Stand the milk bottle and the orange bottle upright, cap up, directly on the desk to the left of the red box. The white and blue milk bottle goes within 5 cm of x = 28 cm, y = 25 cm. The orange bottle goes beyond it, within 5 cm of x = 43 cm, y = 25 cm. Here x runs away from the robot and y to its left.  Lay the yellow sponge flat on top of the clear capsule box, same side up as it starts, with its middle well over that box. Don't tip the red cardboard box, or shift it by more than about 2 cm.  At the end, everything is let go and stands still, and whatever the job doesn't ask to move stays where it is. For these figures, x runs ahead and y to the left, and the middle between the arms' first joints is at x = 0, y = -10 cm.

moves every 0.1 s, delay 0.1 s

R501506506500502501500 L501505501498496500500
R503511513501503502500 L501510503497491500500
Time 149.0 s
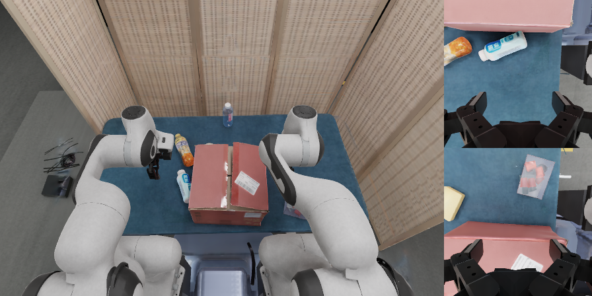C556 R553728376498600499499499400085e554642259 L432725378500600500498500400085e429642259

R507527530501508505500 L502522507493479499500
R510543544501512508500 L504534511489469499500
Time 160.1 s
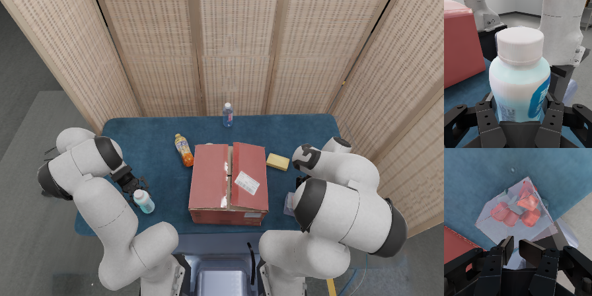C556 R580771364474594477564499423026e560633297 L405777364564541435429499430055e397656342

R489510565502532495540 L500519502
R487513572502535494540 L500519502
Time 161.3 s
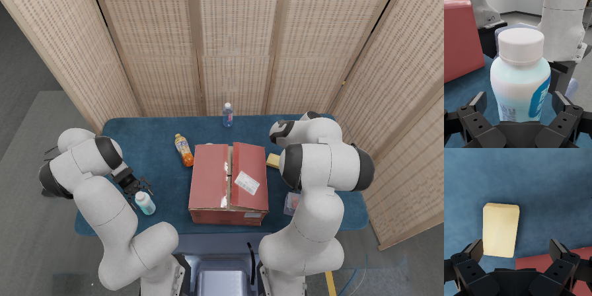C556 R569779420483599503469497405085e558642331 L405781364564541435429499430085e396659344

R500501521503510499500 L479479522502501501500
R501499513503507500500 L469463534503501501500
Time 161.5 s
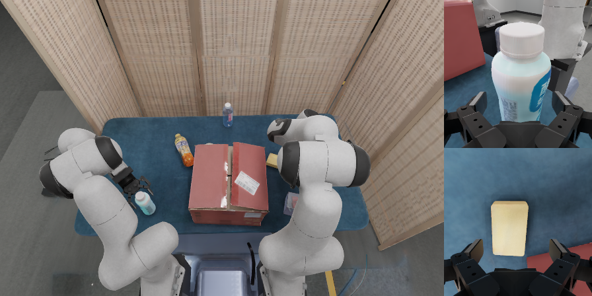C556 R569779422484599504465498406085e558643333 L404781365564541435429500430085e396659345

R502498508503504500500 L477460553506504504500
R502497506503503500500 L490463567510506506500
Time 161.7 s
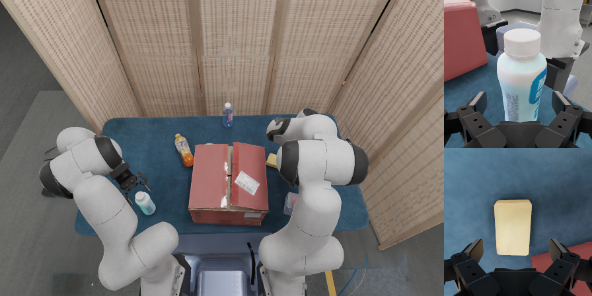C556 R569780424484599504463498407085e558643334 L399776372563544436429501430085e396659345

R502497505503503500500 L515477573513509509500
R502497505503503500500 L536488574514510511500
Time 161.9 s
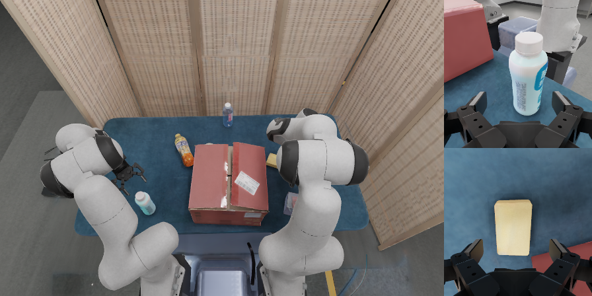C556 R569780424485599504462498407085e558643334 L397772383559551437426504433085e398659346

R501497504502502501500 L550497574514510512500
R500498502 L554502573515509513500
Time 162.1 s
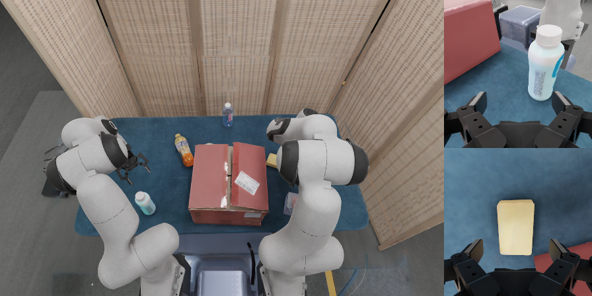C556 R569779425485599506461499408085e558643334 L403772395552559438421505439085e402659348

L552503572516508512500
L548504573516507512500
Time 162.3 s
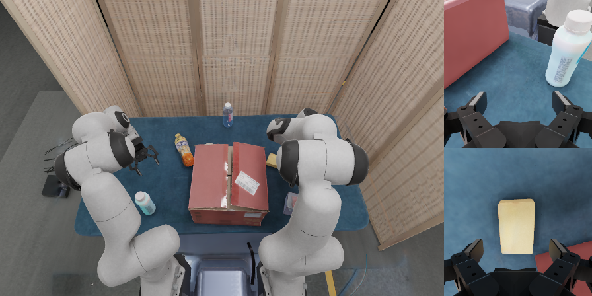C556 R569779425485599506460499408085e558643334 L410772403546565440418505442085e405659350

L545505573516507512500
L543506574516507513500
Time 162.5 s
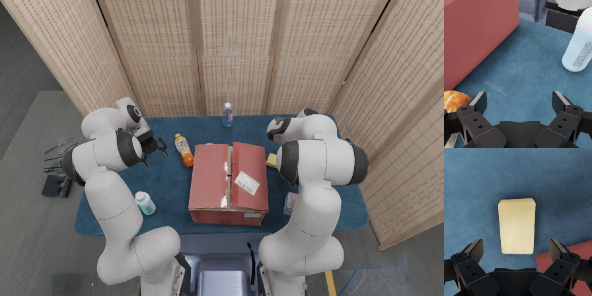C556 R569779425484599506460500408085e558643334 L420773417538575446415505448085e410660353

L543506574515507513500
L543506573515507512500
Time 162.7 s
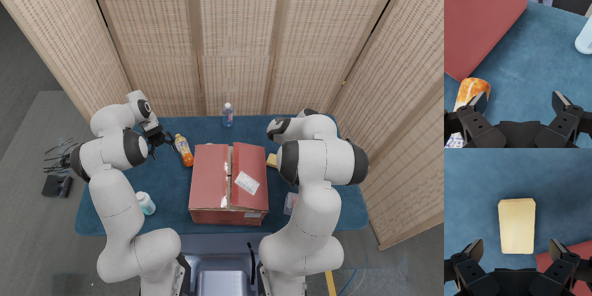C556 R569779425484599506460500408085e558643334 L424774425532580449413504452085e413662355

L537505564513506510500
L531504556511504508500
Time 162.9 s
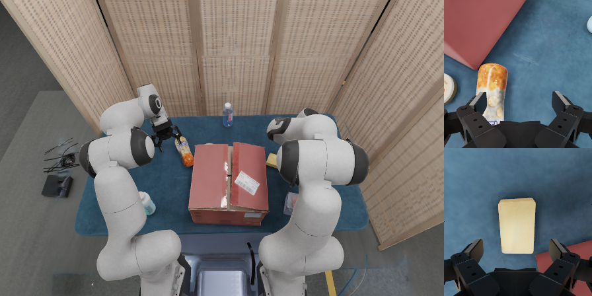C556 R569779425484599506460500408085e558643334 L433776438523587456409502458085e418666359

L521502542508502506500
L514500532506500505500
